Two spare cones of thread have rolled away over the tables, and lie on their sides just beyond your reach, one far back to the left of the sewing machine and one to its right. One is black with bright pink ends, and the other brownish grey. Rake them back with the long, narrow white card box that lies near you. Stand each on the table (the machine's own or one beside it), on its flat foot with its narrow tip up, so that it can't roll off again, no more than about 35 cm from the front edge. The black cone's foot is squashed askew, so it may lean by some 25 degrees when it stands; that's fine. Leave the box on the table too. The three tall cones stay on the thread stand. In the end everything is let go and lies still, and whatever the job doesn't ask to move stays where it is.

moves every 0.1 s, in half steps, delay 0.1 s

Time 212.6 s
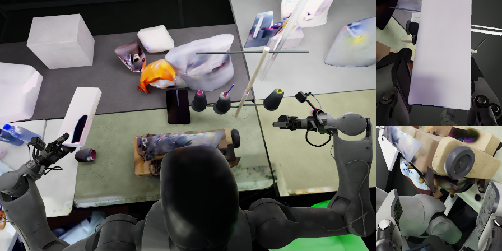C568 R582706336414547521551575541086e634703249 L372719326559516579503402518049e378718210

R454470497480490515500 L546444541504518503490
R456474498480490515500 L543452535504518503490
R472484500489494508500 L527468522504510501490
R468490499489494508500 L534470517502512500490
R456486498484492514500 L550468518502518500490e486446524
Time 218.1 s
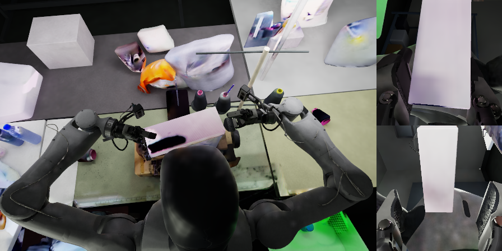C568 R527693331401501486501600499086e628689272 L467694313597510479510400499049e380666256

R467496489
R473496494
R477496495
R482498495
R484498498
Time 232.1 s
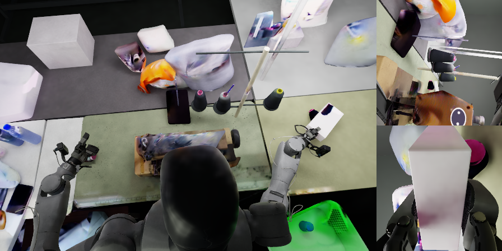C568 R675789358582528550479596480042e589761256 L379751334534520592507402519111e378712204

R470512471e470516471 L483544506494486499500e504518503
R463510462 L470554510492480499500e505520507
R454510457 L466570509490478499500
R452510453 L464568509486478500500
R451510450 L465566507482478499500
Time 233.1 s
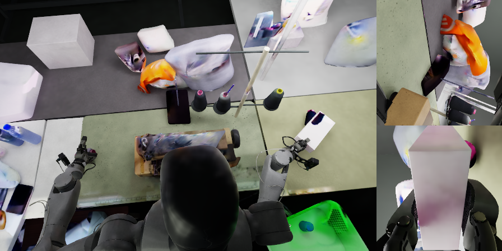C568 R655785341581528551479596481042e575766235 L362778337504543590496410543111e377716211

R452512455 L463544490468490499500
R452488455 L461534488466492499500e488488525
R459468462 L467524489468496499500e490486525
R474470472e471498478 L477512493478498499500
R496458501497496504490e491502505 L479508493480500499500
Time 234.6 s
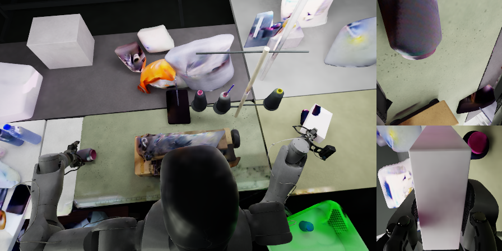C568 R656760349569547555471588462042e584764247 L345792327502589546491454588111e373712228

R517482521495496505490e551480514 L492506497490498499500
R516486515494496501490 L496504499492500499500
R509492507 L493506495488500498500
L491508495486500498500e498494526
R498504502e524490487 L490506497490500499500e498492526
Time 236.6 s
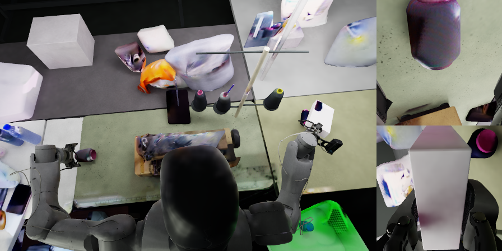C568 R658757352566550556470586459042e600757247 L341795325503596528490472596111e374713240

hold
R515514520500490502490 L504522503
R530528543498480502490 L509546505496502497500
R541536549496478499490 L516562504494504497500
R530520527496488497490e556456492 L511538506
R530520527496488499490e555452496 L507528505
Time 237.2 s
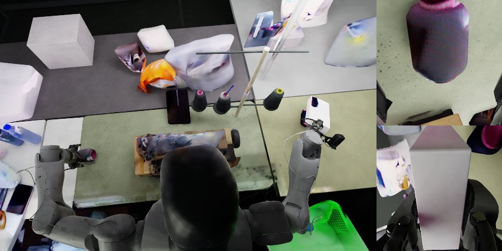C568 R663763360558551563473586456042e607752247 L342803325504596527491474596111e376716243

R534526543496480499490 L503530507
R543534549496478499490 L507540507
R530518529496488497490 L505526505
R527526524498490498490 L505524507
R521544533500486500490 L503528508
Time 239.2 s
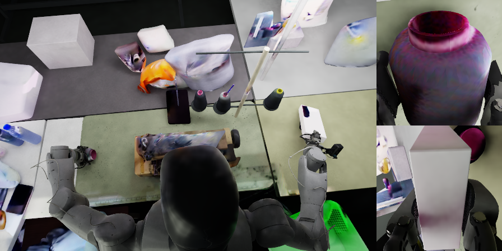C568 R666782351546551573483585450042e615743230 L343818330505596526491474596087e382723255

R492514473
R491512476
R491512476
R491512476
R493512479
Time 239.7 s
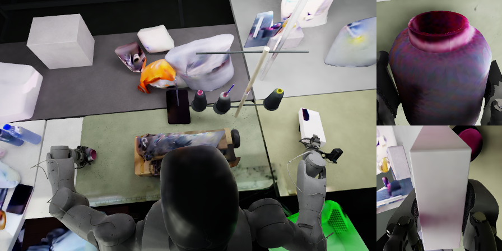C568 R664782345545551573483585450042e612744224 L343818330505596526491474596087e382723255

R495512481
R495512481
R495512481
R495512481
R496512485
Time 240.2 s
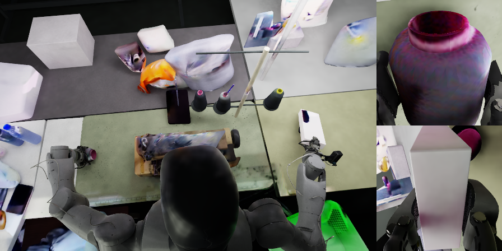C568 R663782343546551573483585450042e611744221 L343818330505596526491474596087e382723255

R498512490
R499512492
R499512492
R499512494
R499512494
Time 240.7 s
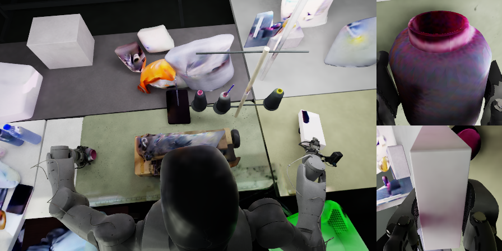C568 R663782342545552573483585450042e611744221 L343818330505596526491474596087e382723255

R499510496
R499508496
R499508496
R499508496
R498506498
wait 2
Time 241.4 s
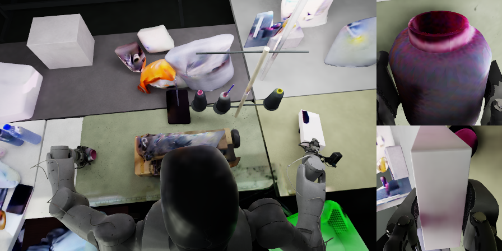C568 R663783342545552572483585450042e611744221 L343818330505596526491474596087e382723254

hold
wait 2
R509478532485502506490 L504476486506506515490
R519456563470502512490 L507450477510512530490
R521430588474500510460 L510448471512516530490
R520430586479498507460 L513462480512516526490
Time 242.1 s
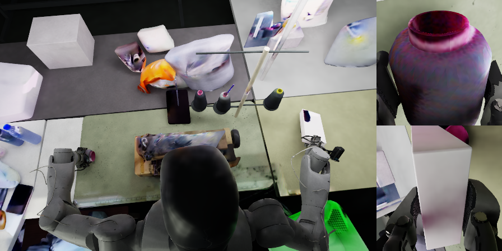C568 R665782348541569559475571434044e617740233 L343812326491595531501469595087e377719241

R523434576483500506460e552430599 L513480482509512522490
R515434549487502504490e547428564 L511482479510514526490
R509434520488502500490 L511480477513516532490
R494450487 L514484472511516534490
R487464462503502494490 L517486470511516532490
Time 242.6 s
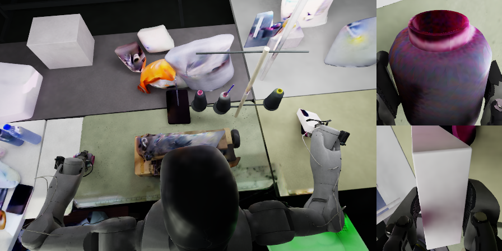C568 R665773354537580546470558424044e625730246 L345808320471586542522464591087e372710228

R477480448505502497490 L516484474513518532490
R472486445e496502435 L515486470511518534490
R470488443504502499490 L515488470511516534490
R470490443 L514490472511516534490
R468492443504504501490e487502437 L514494472511516534490
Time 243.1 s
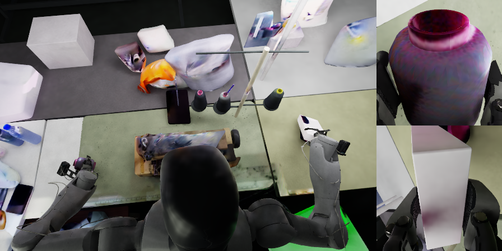C568 R659772339539579547470559425044e624730232 L348805313453568556546465582087e371704224

R468492443e489494438 L516496472513516532490
R466492444 L518500472513516532490
R464494444502504498490 L516504472511516532490
R462494444e484486441 L514508474511516532490
R462494446504504501490e489472438 L510510473513514534490
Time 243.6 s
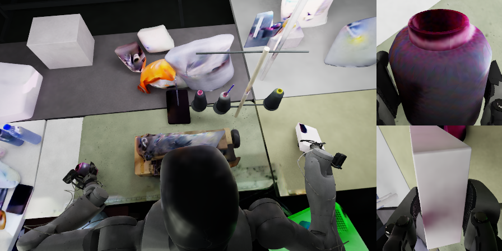C568 R651771324541579546467559426045e619731217 L351804306445545570567474569087e373709221

R462494444 L512514471513514534490
R462494444502504500490 L513518470511514532490
R462494446e482468445 L510518471511514534490
R463494450e488452446 L510516473513514534490
R470496457 L510518471513514534490
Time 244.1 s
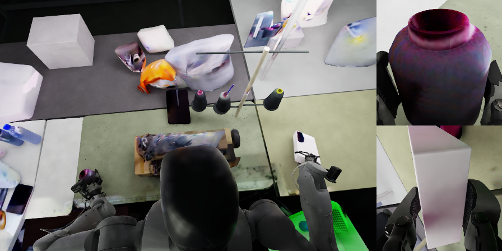C568 R643771312542579545465560428045e615726205 L354807299445521581580489558087e378721218

R475496464 L508516473513514534490e543566480
R492480485513498496490e484458459 L502510486507508519490e531542482
R500500500500500500490 L500500500500500500490
R500500500500500500490 L500500500500500500490
R495498503
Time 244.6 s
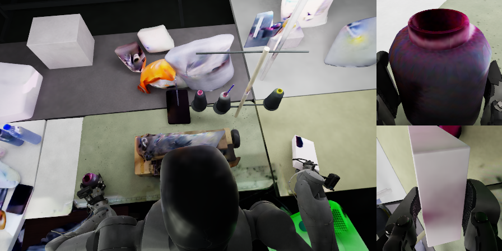C568 R640771305542578545466560428045e613719197 L357809296449508585586498552087e382729216

R493496503
R497494506 L497498504
R497494506e494516501 L497498504
R497494506e494516501
R497494508
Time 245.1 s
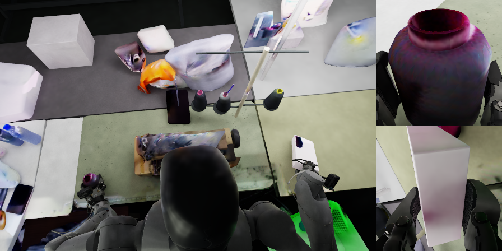C568 R640772305542578546466561428045e612719197 L358809296449509585586497552087e382729216

R497494508
R497494506
R499494506
R499496504
R502496502
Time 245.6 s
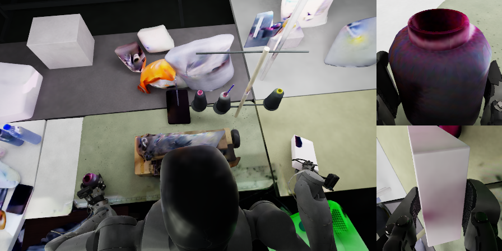C568 R639771305541578547466561428045e612720196 L358809296449509585586497552087e382729216

hold
hold
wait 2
R502502510513494494490 L500500500500500500529
R503504519528490488490 L500500500500500500529
R498514512530488488460 L500500500500500500525
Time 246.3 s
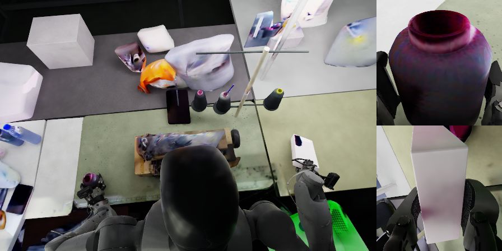C568 R640770308543572554471568433043e610720195 L358809296449509585586497552099e382729216

R501516510530488490460 L500502498500500500508
R499518506530488490460
R497520504530488488490
R480530487525486492490 L518492474496500497500
R466538473523484495490 L532480450494500497500e489466464
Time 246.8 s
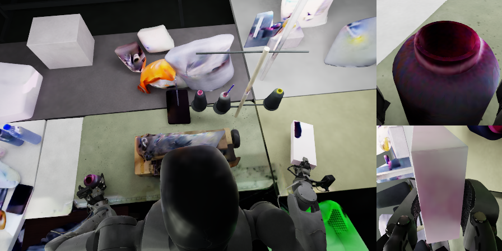C568 R638773312540545580489589455043e602718187 L359808295449509585585496552116e381727215

R472534472514488498490 L527484453494500497500e493470465
R471536463508490499490 L520480459493500495500
R459532460510486499490e457500475 L520470459491500495500
R451540450510486501490e450502472 L525466453489502494500
R475526466506494501490 L519480470490502497500
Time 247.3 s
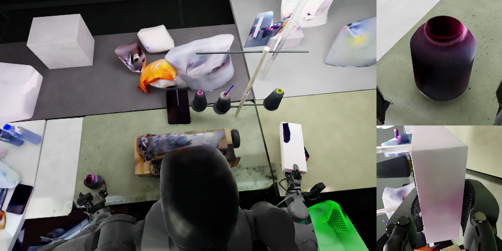C568 R627781304529535589495594465043e595717182 L365802283449517584585496552116e377716211

R472526468504494501490 L514472474487502494500e482444497
R459526462508488499490 L517456470483500489500e473418516
R451538450506486501490e460502484 L520448462479502489500
R473528466502492500490e465506489 L516468476487502494500
R474524468506494501490 L509490491494502497500
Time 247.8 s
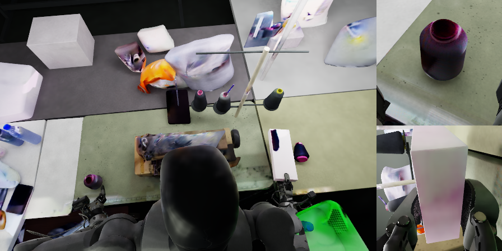C568 R618788295520531593498595468043e587717179 L368793277451531582585497552116e372701215

R461522464510488501490
R454534457506488503490
R470524467504492501490e477508495
R476520474504494501490e476510496
R479514479506496501490
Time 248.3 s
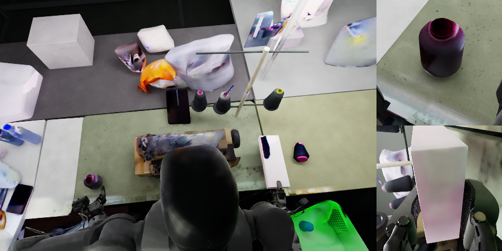C568 R610793288512525596501597474043e583718177 L369793276452531582586497552116e372699217

R477516478504494501490
R480512483504494501490
R486510486
R488508488504498501490
R489506490
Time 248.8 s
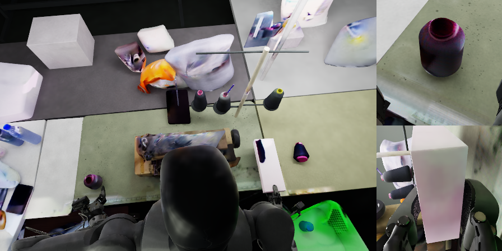C568 R605796283508523597501597477043e580720177 L369793276452531582586497552116e372699217

R491504493502498500490e482510499 Le502500488
R493502495502496500490e480510499 Le502500488
R497502495
R497504493
R495502495502498498490
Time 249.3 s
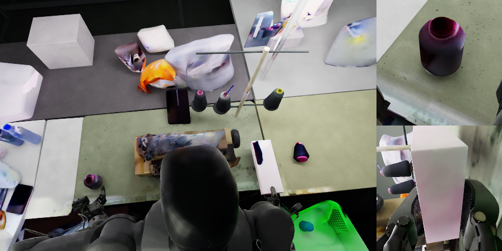C568 R603797282505522597502597478043e577721177 L369793276452532582585497552116e372699216

R496500497
hold
hold
hold
hold
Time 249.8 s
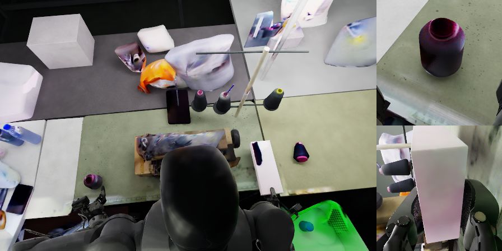C568 R603797281505522597503598478043e577722177 L369793276452531582585497552116e372699215

hold
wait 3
R498526498498500502490
R499550494495500503490
R497560493495500505490
R498556498495500503490
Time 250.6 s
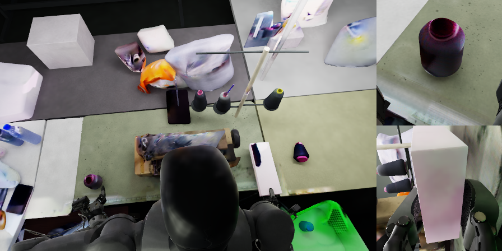C568 R602805280504524597501597476043e577725179 L369793276452531582585497552116e372699215

R498548500e487538516
R498540502e482538515
R502524500500502500520
R504510501500500500520
R502512500500500498532
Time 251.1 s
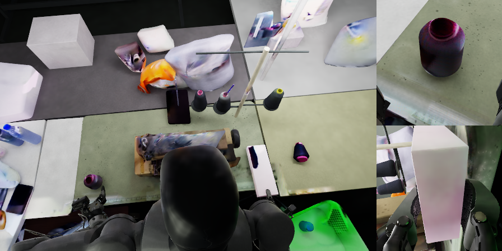C568 R602813281503524597500597476058e576732182 L369793276452531582585497552116e372699215

R502522498500500498518e484520510
R502526498498500498522e482524512
R503526496498502498514
R511512469498502498508
R517498440
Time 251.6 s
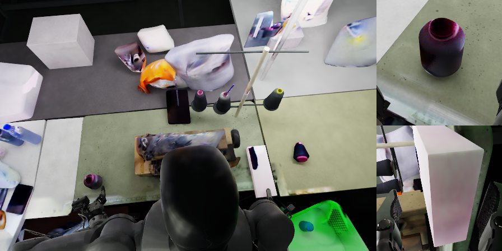C568 R602816280503523597502597477088e574735183 L369793276452531582585497552116e372699215

R524494421
R517498440e484486487
R529462468e483470481
R547420483
R555394494499500496500
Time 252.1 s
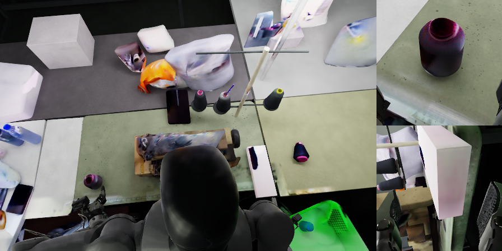C568 R608810269504524597501597476088e573729180 L369793276452531582585497552116e372699215

R552396504495496493500
R549420523493492479530e502464486
R547446535491488466530e500494498
R543472541493490463520
R536486542493488463500
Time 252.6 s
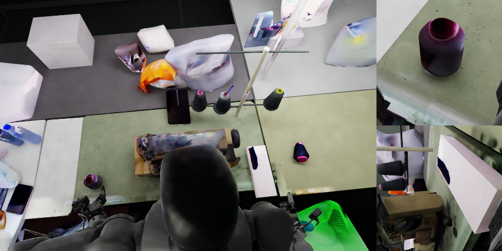C568 R621790275503528596523593472117e576720176 L369793276452531582585497552116e372699215

R532494543493488463500
R534494543493488463500
R532496543493488463500
R532494545493488463500
R532494545493490463500
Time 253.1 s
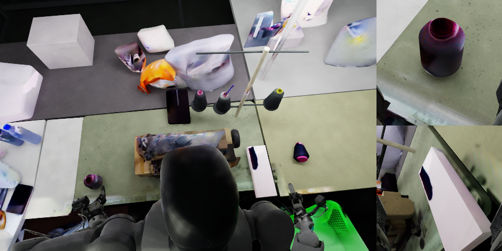C568 R628789285502534594556578471117e581724179 L369793276452531582585497552116e372699215

R534494545494490461500
R532494543493488463500
R534492543493488463500
R536494544491488462500
R536498544491490462500
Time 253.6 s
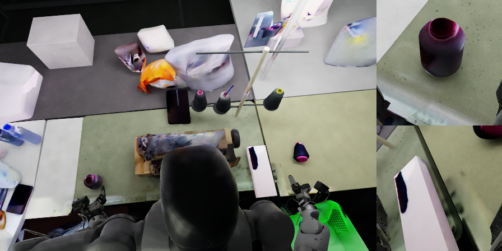C568 R635788295503538592579555474117e587729184 L369793276452531582585497552116e372699215

R540504544489488464500e534522529
R544510545485486465500
R552516546481486467500
R554522546476486470500
R552528542476488474500
